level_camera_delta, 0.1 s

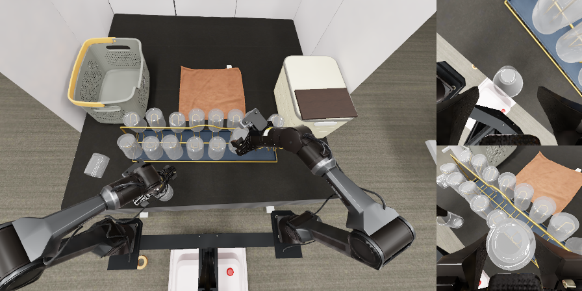R 107 603 297, -48 79 38, 71 10 70, 66. L -186 711 147, -12 99 12, 69 0 72, 97. Camera 850, 4 92 40, 100 -4 0

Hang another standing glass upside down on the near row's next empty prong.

R505504505515489487489 L500500500500500500501
